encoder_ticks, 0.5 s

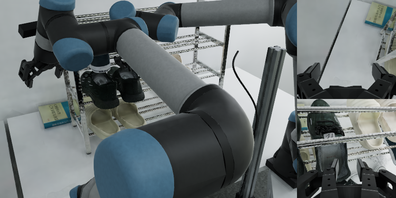R joints -130 -75 83 -101 -126 57, 401 163 352, 49 -34 -81, -21 -94 26, 32. L joints -176 -129 122 -111 -82 -14, 311 493 401, 46 18 -87, 36 -93 0, 85. Camera -544 555 787, 79 -37 -49, -42 -91 0
566,1192,2988,894,617,2692,32,50,578,3432,782,1120,1884,85

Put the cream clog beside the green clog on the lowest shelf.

560,1140,3077,835,568,2655,31,50,578,3432,782,1120,1884,85
